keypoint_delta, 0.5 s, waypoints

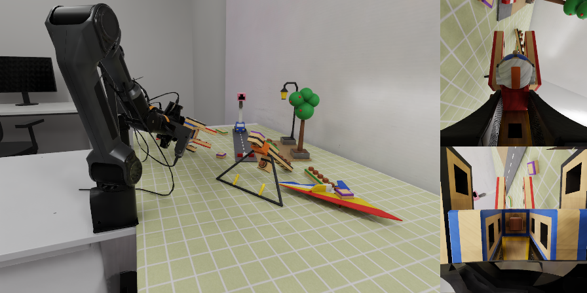R -131 181 827, 31 29 90, -37 91 -17, 31. L -138 187 875, 87 28 -40, 37 -91 16, 28. Camera 319, 0 28 96, 100 -1 0

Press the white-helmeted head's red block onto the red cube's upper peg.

R500500500489528495512471505 L504502500490525496510475504
